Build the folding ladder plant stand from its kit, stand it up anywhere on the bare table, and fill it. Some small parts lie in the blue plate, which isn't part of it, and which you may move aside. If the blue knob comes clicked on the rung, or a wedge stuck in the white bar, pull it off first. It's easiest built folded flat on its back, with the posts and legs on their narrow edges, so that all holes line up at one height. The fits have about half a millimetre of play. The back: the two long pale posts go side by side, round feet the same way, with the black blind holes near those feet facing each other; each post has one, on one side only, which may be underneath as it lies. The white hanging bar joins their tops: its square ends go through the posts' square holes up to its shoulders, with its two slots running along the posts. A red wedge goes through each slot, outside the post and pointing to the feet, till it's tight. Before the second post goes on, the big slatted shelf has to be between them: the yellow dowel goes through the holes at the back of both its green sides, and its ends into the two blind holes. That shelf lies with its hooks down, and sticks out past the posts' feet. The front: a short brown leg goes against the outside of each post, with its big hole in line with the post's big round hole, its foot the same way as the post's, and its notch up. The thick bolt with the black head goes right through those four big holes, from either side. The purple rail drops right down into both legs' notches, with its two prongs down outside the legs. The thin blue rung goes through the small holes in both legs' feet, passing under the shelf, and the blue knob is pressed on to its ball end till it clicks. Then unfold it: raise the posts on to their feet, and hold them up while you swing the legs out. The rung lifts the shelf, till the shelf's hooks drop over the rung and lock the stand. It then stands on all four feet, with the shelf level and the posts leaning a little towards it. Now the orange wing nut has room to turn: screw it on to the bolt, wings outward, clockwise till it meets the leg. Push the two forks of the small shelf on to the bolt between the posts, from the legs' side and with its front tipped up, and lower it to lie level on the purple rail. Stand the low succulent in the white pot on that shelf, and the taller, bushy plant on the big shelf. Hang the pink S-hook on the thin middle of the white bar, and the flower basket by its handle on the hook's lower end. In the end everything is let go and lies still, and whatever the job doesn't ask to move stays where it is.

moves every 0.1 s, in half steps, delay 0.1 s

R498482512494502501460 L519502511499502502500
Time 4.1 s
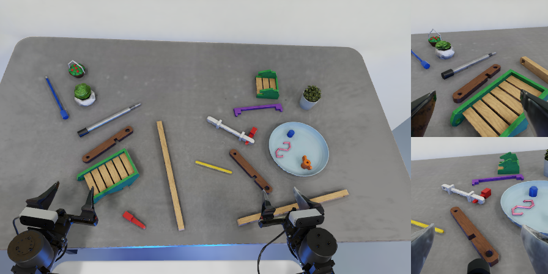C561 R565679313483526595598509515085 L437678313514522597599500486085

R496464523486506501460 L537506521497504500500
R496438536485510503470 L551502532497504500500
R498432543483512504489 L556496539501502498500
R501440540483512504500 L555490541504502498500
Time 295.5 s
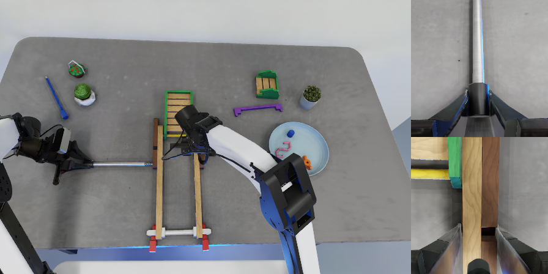C561 R512706353500596526600498507032 L432707339571570501502500400020

hold
hold
L506502499
L516502500
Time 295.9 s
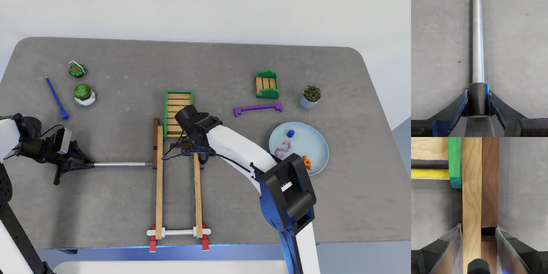C561 R512706353500596526600498507032 L432707339571571501502500400020

L521502500
L523502501
L523502501
L523502501
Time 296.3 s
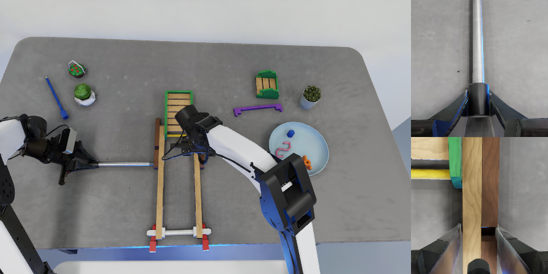C561 R512706353500596526600498507032 L436707339570571501502500400020

L520502501
L520502501
L516502503
L513502503
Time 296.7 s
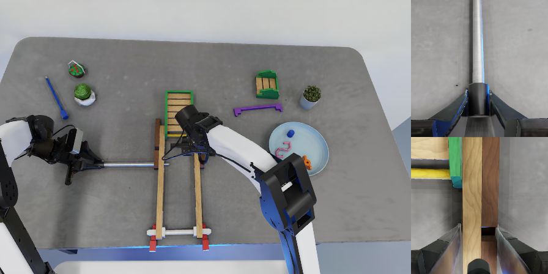C561 R512706353500596527600498507032 L440707339570571501502500400020

L510502501
L514502502
L514502502
L514502502
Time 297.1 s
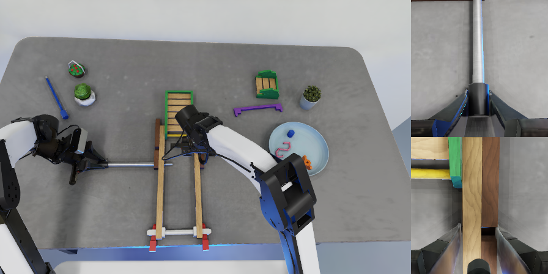C561 R512706353500596527600498507032 L443707339570571501502500400020

L509502502
hold
hold
hold
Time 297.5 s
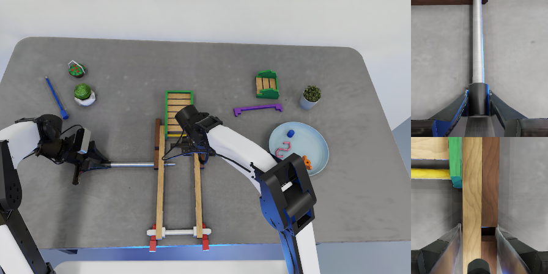C561 R512706353500596527600498507032 L445707339570571501502499400020

hold
L498502506
L498502509500504503490
L498502509
L498502506
L509502505
L523502504
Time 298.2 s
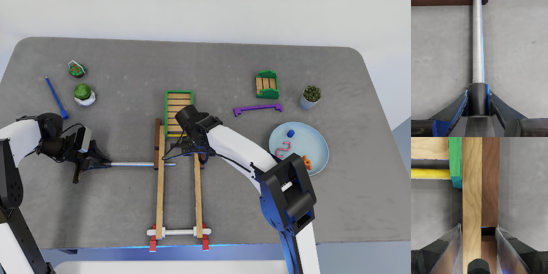C561 R512706353500596527600498507032 L445707340570571499500499400020

L533502504
L534502503
L533502501
L534502503
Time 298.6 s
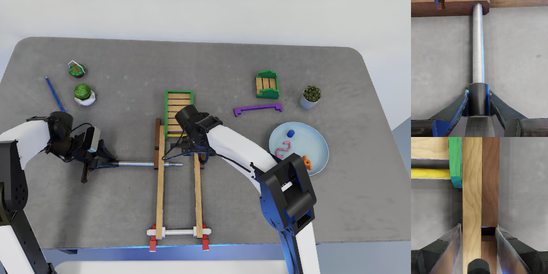C561 R512706353500596527600498507032 L451707340570572499499500400020

L534502503
L533502501
L526502501
L518502500
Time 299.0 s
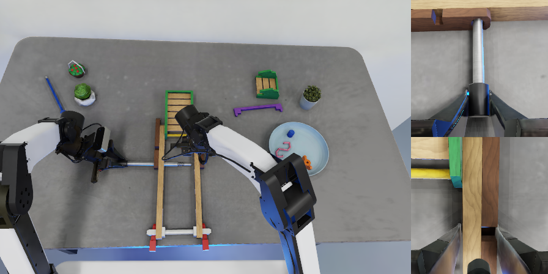C561 R512706353500596527600498507032 L458707340570572499499499400020

L513502500
L513502500
L516502500500500500490
L516502500
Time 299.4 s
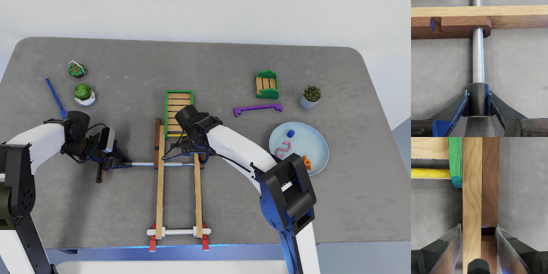C561 R512706353500596527600498507032 L461707340570571499500499400020

L516502500
L510502501
L510502501
L513502500
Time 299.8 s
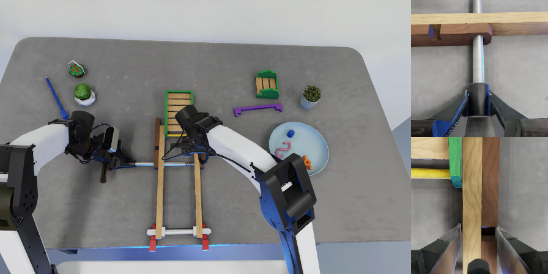C561 R512706353500596527600498507032 L463707340570571499500499400020

L512502502
L504502501
hold
hold
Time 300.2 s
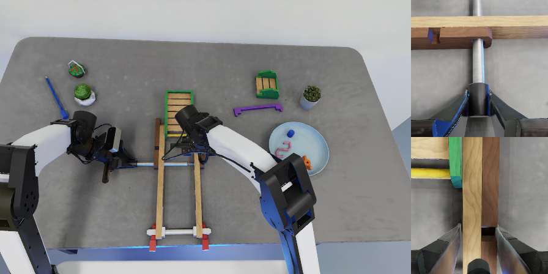C561 R512706353500596527600498507032 L464707340570571499500498400020

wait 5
L506502502
L510502501
L512502502
L513502500
L511500499
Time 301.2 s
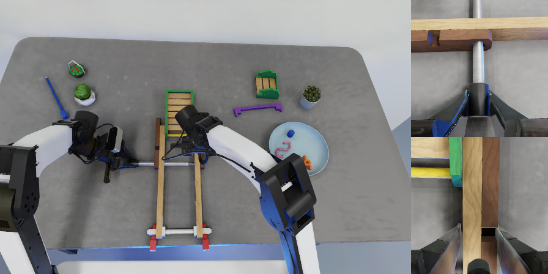C561 R512706353501596527600498507032 L465707340570572499500499400020

L511500499
R497500497 L510500501
R497500497 L512502502
R497500497 L514504502
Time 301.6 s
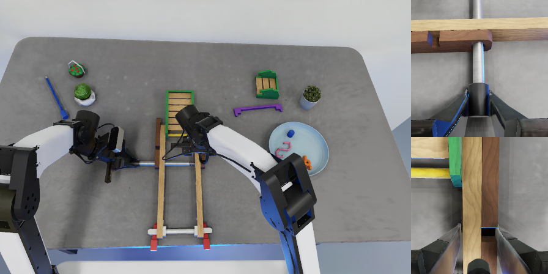C561 R513706354501596527600497506032 L466707340569572500500499400020

R496500499 L514506502
R494500498 L516504500
R493498496 L515504497
R491498495 L517504496
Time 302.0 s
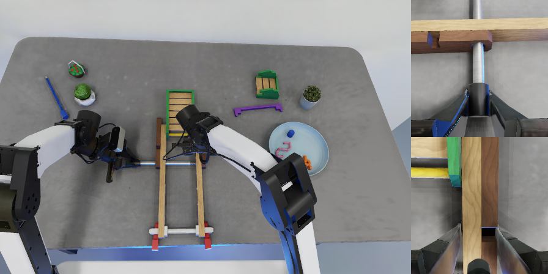C561 R513706354502596527600496506032 L467707341569572500501499400020

R491500495 L517502496
R488500495 L517500496
R487498494 L517500498
R488498495 L516502500
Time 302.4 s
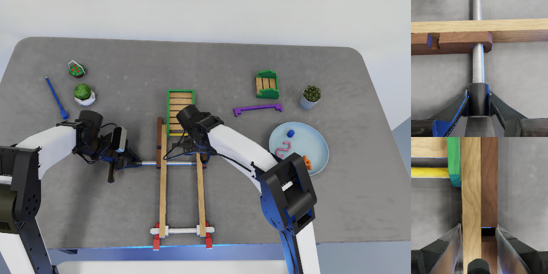C561 R514706354502596527600496506032 L468707341569572500501500400020

R487498494 L514502499
R487498494 L514504499
R487498494 L514506499
R488498495 L517504498
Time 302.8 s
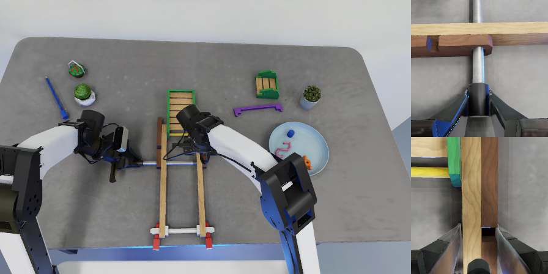C561 R514706354502596527600496506032 L469707341569572500501499400020

R488498495 L520502498
R488498495 L517502498
R488498495 L510504498
R488498495 L507504498
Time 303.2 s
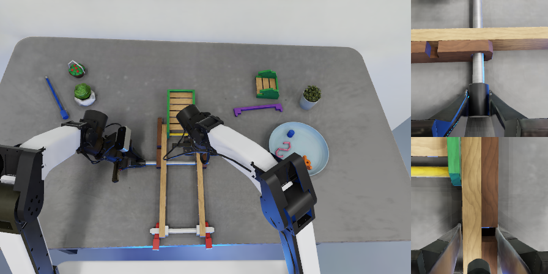C561 R514706354502596527600496506032 L471707341569572500501499400020

R488498495 L507502498
R488498495 L505502497
R488498495 L505504497
R488498495 L507504498
R488498495 L507502498
R490498497 L505502497
R490500497 L505504497
R490500497 L507502498
R490498497 L505504497
R490500497 L505504497
R490500497 L501504498
R490498497 L497502497
R490498497 L493504496
R490500497 L490504497
R490500497 L491504495
R491500498 L493504496
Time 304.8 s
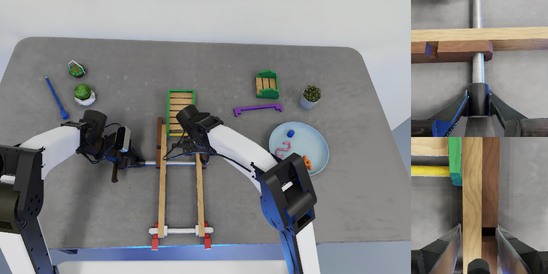C561 R514706354502596527600496506032 L470707341569572500500500400020

R493500499 L494504495
R493500499 L494502495
R493500499 L494504495
R493500499 L494504495
R496500499 L497504495
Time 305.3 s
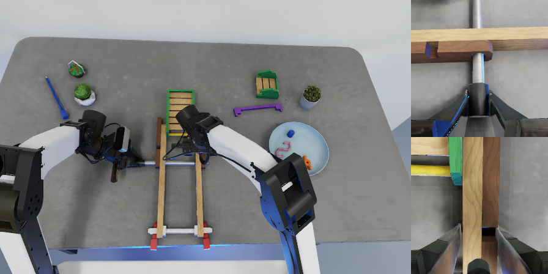C561 R513706353501596527600497506032 L470707341570572500500500400020

R496500499 L497504495
R496500499 L497504495
R496500499 L497504495
R496500499 L497502495
R496500499 L497502495
L498502496
L498502496
L498502496
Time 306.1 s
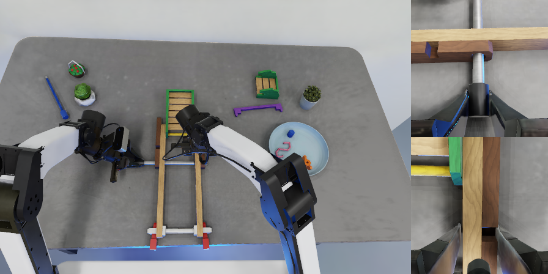C561 R513706353501596527600498506033 L469707341570572500500500400020

L500502497
L500502497
L500502497
L500502497
L500502497
L500502497
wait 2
L500502500500500497490
hold
L500500503499500494490
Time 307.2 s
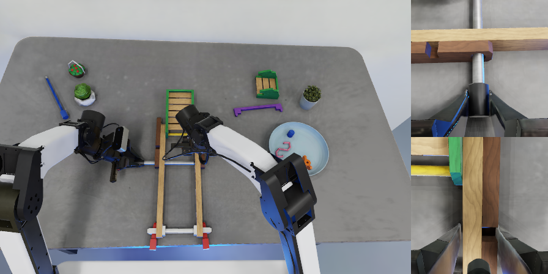C561 R513706353500596527600498506033 L469707341571571500500500400020

hold
hold
hold
L504500501
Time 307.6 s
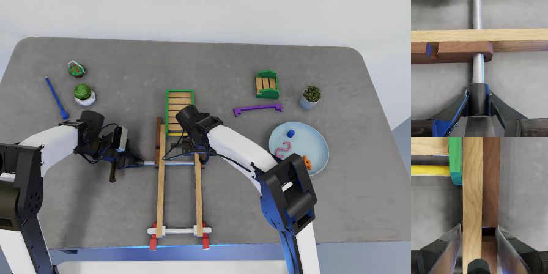C561 R513706353500596527600498506033 L469707341572569499500499400020

L510500501
L514500502
L517500501
L516500503
L516500503
L516500503
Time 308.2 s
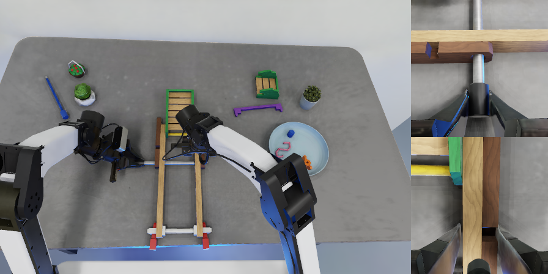C561 R513706353500596527600498506033 L470707341572570499501498400020

L516500503
L516500503
L516500503
L516500503
L516500503
L516500503
L516500503
L516500503
L516500503
L516500503
L509500502
L503500503
hold
L503500503
L503500503
L503500503
L503500503
L504500501
L503500503
L503500503
L503500503
L503500503
L503500503
L503500503
L504500501
L504500501
hold
L502500501
hold
L503500500502502501490
L501500498502502504490
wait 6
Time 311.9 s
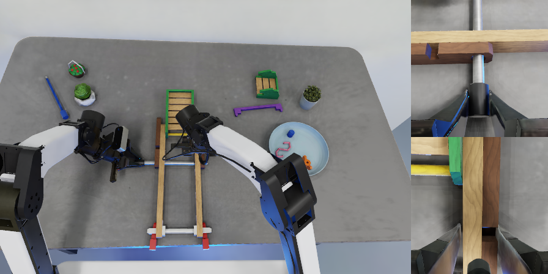C561 R513706353500596527600498507033 L470707341571570499500499400020

hold
L504500501
L507500501
L510500501
L513502500
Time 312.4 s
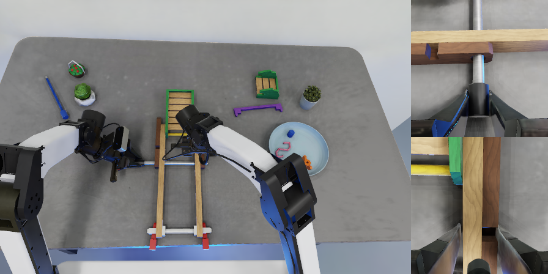C561 R513706353500596527600498507033 L470707341570571499500499400020

L516502500
L520500498
L523500498
L524498499
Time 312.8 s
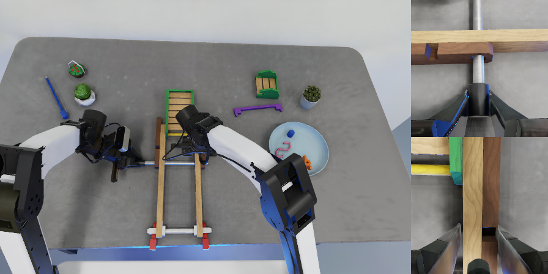C561 R513706353500596526600498507033 L470707341569572500500499400020

L527498499
L526498501498500493490
L522498502498500493490
L522498502498500493490
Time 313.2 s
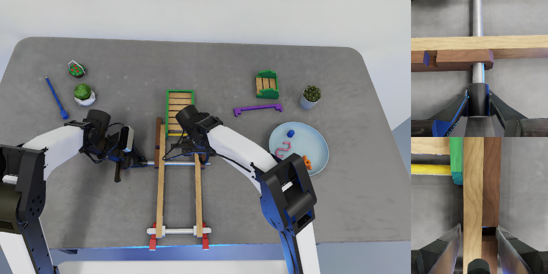C561 R512706353500596526600498507033 L472707341569573500500499400020

L523498501499500494490
L523500501501500493490
L518500500501500493490
L513500500499500494490
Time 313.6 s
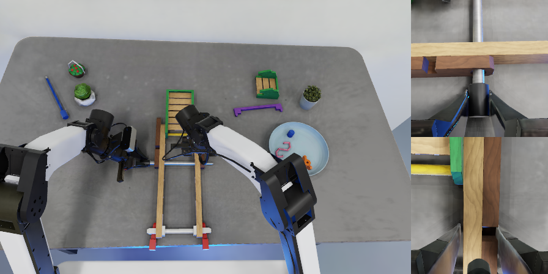C561 R512706353500596526600498507033 L474707341569573500500499400020

L513500500499500494490
L513500500499500494490
L513500500499500494490
L513500500499500494490
L513500500499500494490
L513500500499500494490
L513500500498500493490
L513500500499500494490
L513498500499500494490
L513500500499500494490
L513500500498500493490
L510500501498500493490
L504500501499500494490
L502500501499500494490
L497500500499500494490
L497500500498500493490
L500500500499500494490
hold
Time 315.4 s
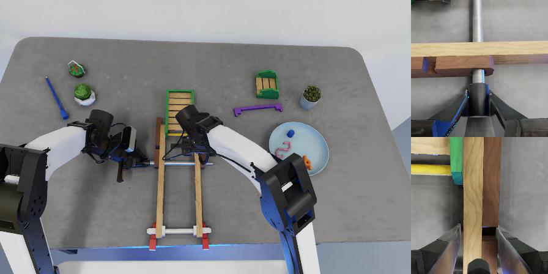C561 R512706353500596526600498507033 L474707341569572499500499400020

hold
hold
R502500501500502500506
R502500501500502500506
hold
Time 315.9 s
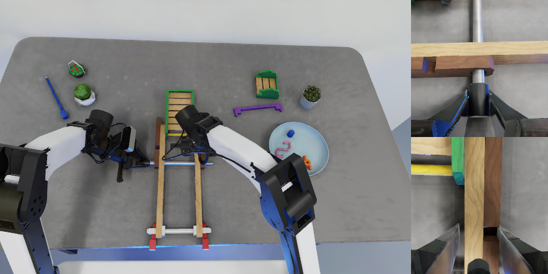C561 R512706353500596527600499507037 L474707341569572499500499400020

R506500502
R507500501
R507500501
R507500501
R507500501
R507500501
R507500501
R507500501
R507500501
R506500502
R506502502
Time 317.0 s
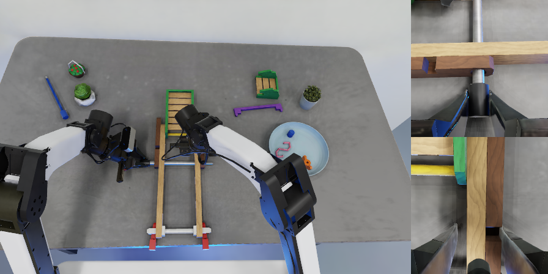C561 R512706353499596526600499506039 L474707341570571500500499400020

R506502502
R506502502
R506502502
R506502502
R506502502
R509504502
R512504502
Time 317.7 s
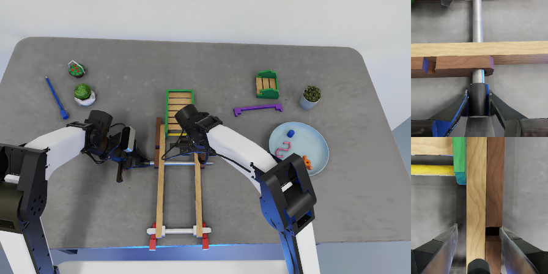C561 R512706353499597526600499506039 L474707341570571500500499400020

R513506503
R516504503
R516502506
R516500506502500494500
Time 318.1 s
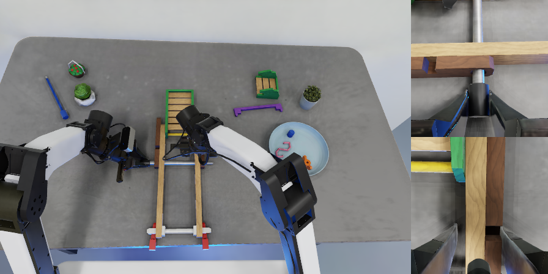C561 R512707353498597525600501506039 L474707341570571500500499400020

R516500506502500494500
R516500506502502494500
R515498507502502494500
R515498507502502494500
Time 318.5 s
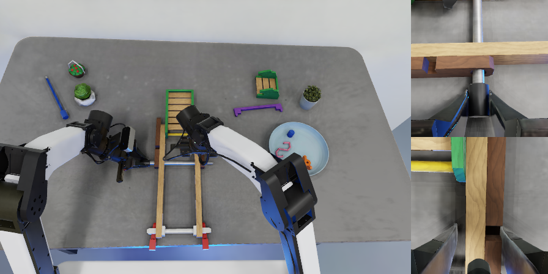C561 R512707353497597525600501507039 L474707341570571499500499400020

R516500506504502493500
R516500506504502493500
R515498507505502494500
R515498507505502494500
R515498507504502493500
R515500507504502493500
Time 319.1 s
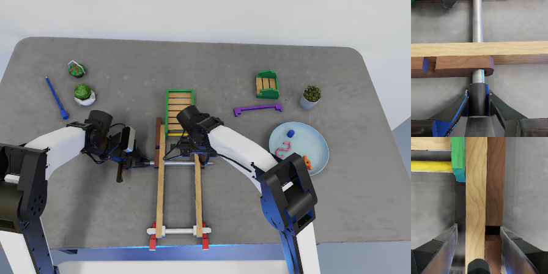C561 R512707353497597525600501507039 L474707341570571499500499400020

R516500506504502493500
R516500506504502493500
R515498507504502493500
R515498507504502493500
R516498506504502493500 L499498502
R515498507505502494500 L498498499500500503490
R515500507504502493500
R515500507504502493500 L499498502499500504490
R516498506504502493500 L499498502
R516498506504502493500
R515500507504502493500
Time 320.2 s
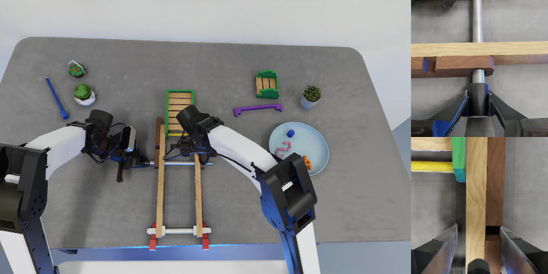C561 R512707353497597525600501507039 L474707341570572499500499400020

R516500506504502493500
R515498507505502494500
R515498507504502493500
R515498507504502493500
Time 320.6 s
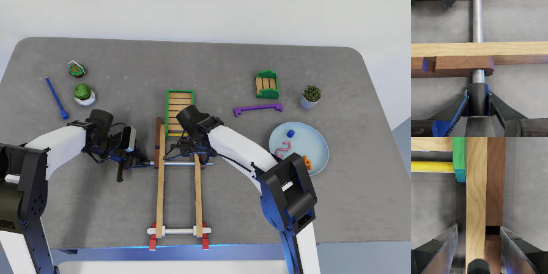C561 R512707353497597525600501507039 L474706341569572499500499400020

R516500506504502493500
R516498506505502494500
R515498507505502494500
R515500507504502493500
R515500507504502493500
R515500507504502493500
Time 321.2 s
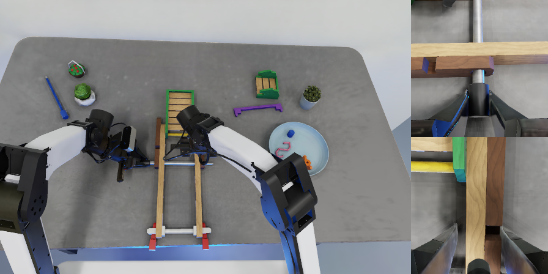C561 R512707353497597525600501507039 L474706341569572499500499400020

R515498507504502493500
R515498507504502493500
R515498507504502493500
R516500506504502493500 L503500500
R516500506504502493500 L504500501
R515500507504502493500 L506500499
R515500507504502493500 L507500498
R515498507504502493500 L508500499
R515498507504502493500 L508500499
